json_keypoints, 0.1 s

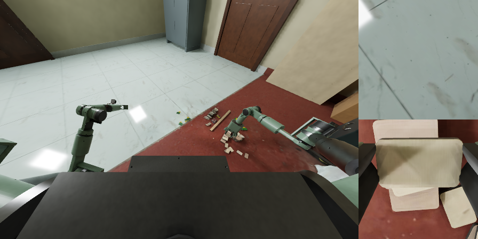R 586 -488 72, 0 0 -100, -68 -74 0, 46. L 675 456 367, 74 1 -67, -2 -100 -3, 75. Base. Camera 104 2 941, 61 0 -79, 0 -100 1
{"right": {"points": [586.5, -487.4, 191.8, 608.6, -463.1, 71.7, 563.9, -511.9, 71.8]}, "left": {"points": [585.7, 455.4, 447.0, 674.0, 408.5, 365.2, 675.5, 503.8, 367.8]}, "base": [0.0, 0.0, 0.000]}

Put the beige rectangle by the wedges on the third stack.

{"right": {"points": [587.3, -485.1, 188.7, 606.7, -462.6, 68.6, 567.3, -507.8, 68.8]}, "left": {"points": [585.8, 455.5, 447.0, 674.1, 408.6, 365.3, 675.5, 503.9, 367.8]}}
